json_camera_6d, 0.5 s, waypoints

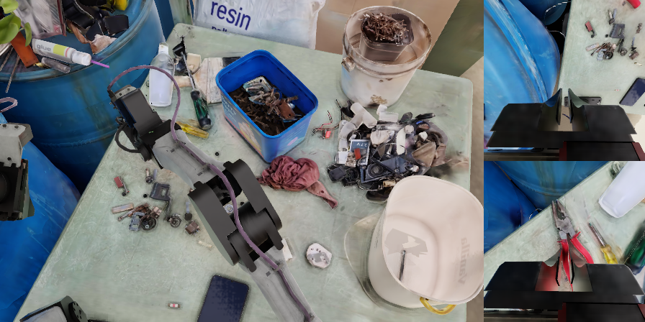R -233 -46 935, -40 -17 90, 79 -56 25, 14. L -389 85 680, 5 9 100, 99 9 -5, 13. Camera 815, 0 -49 -87
{"right": {"position": [-0.233, -0.046, 0.935], "rotation": [-0.458, -0.815, -0.354, 0.793, -0.555, 0.252], "gripper": 0.014}, "left": {"position": [-0.389, 0.085, 0.680], "rotation": [0.096, -0.992, 0.080, 0.994, 0.091, -0.055], "gripper": 0.013}}

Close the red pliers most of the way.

{"right": {"position": [-0.234, -0.046, 0.935], "rotation": [-0.434, -0.828, -0.356, 0.783, -0.542, 0.305], "gripper": 0.000}, "left": {"position": [-0.389, 0.085, 0.680], "rotation": [0.094, -0.992, 0.082, 0.994, 0.089, -0.055], "gripper": 0.013}}
